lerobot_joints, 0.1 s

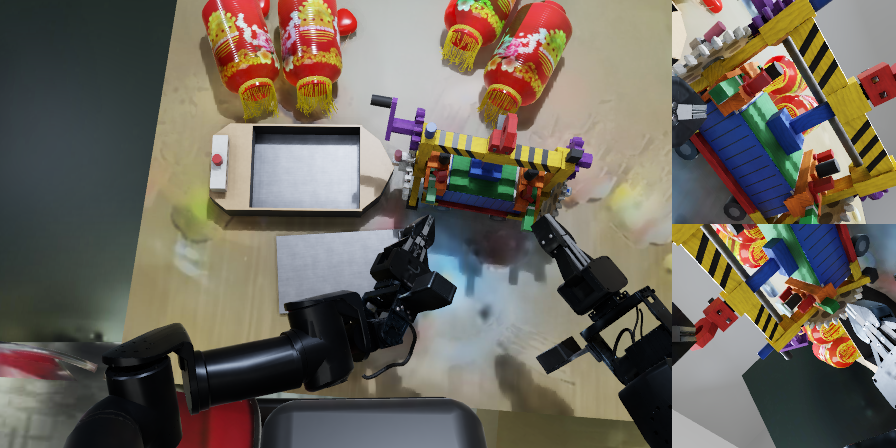R joints -33 -87 97 -124 77 43 -17, 370 -269 263, 84 53 -15, -28 66 70, 0. L joints -26 13 -84 -80 20 13 45, 415 -123 97, 87 -41 -26, -49 -75 -45, 0. Camera 155 20 1162, 24 0 -97, 0 -100 0
{"right_j1.pos": -33.0, "right_j2.pos": -86.7, "right_j3.pos": 97.4, "right_j4.pos": -123.8, "right_j5.pos": 77.0, "right_j6.pos": 43.0, "right_j7.pos": -17.0, "right_grip.pos": 0, "left_j1.pos": -25.9, "left_j2.pos": 12.8, "left_j3.pos": -83.8, "left_j4.pos": -79.6, "left_j5.pos": 19.8, "left_j6.pos": 12.7, "left_j7.pos": 45.1, "left_grip.pos": 0}

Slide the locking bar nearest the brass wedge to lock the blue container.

{"right_j1.pos": -30.8, "right_j2.pos": -84.4, "right_j3.pos": 98.8, "right_j4.pos": -124.4, "right_j5.pos": 73.8, "right_j6.pos": 47.7, "right_j7.pos": -17.7, "right_grip.pos": 0, "left_j1.pos": -25.9, "left_j2.pos": 12.8, "left_j3.pos": -83.8, "left_j4.pos": -79.6, "left_j5.pos": 19.8, "left_j6.pos": 12.7, "left_j7.pos": 45.1, "left_grip.pos": 0}
